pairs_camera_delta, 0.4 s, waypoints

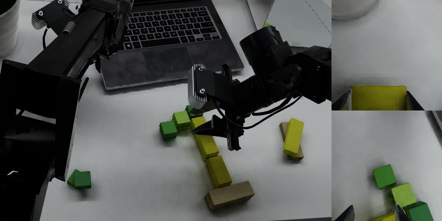R 58 20 773, -73 38 57, 1 -83 56, 42. L -206 -103 835, -60 8 80, 62 -59 52, 55. Camera 708, 19 -54 -82

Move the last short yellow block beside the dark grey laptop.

R: position x=+69 y=-2 z=+3 rotation rx=-7.9 ry=+22.6 rz=+28.7 grip=-1 | L: position x=+38 y=+53 z=-35 rotation rx=+6.4 ry=-17.5 rz=-22.8 grip=-11
